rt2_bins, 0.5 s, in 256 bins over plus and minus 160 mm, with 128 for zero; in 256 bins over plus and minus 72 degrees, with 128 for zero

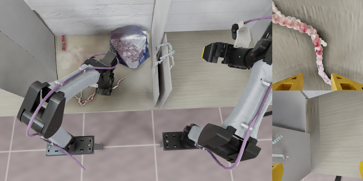R 274 -329 291, 52 31 -79, -1 -93 -37, 93. L 254 89 27, 2 -2 -100, 98 -20 2, 29. Camera -28 -31 878, 30 -2 -95, -5 -100 0

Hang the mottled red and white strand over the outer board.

0 128 128 128 128 128 128 0 128 128 119 130 131 128 174
